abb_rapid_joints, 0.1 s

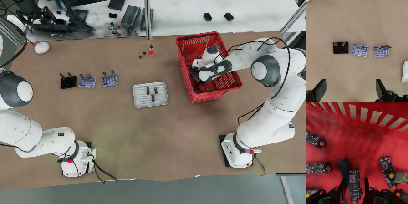R joints 3 24 13 -132 -13 155 -87, 494 -364 25, 0 0 -100, 91 42 1, 37. L joints 10 4 -10 -78 1 81 -4, 556 552 531, -1 -1 -100, 10 -99 1, 88. Camera -175 15 1166, 41 -1 -91, -5 -100 -1
T_ROB_R: MoveAbsJ [3.0,24.1,13.3,-132.2,-13.0,154.6,-87.0], vmax, fine, tool0;
T_ROB_R: g_MoveTo 36.9;
T_ROB_L: MoveAbsJ [10.1,3.7,-9.9,-77.8,0.7,80.9,-4.3], vmax, fine, tool0;
T_ROB_L: g_MoveTo 87.6;

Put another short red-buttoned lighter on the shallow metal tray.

T_ROB_R: MoveAbsJ [3.1,24.1,13.3,-132.2,-13.0,154.6,-86.8], vmax, fine, tool0;
T_ROB_R: g_MoveTo 0.2;
